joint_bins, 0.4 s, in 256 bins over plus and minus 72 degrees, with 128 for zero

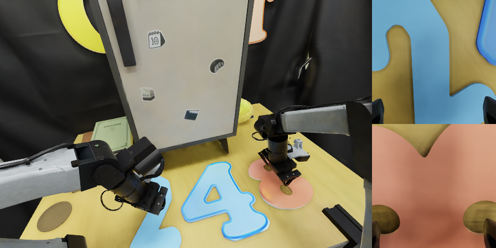R joints 15 113 79 -56 15 86, 358 -259 34, 7 -25 -96, -95 -32 2, 92. L joints -45 63 46 -56 -8 -31, 172 172 101, 29 -9 -95, -23 -97 3, 88. Camera -81 0 550, 82 14 -56, 12 -99 -7

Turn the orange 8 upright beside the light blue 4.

128 114 138 113 128 128 239 128 128 128 128 128 128 229
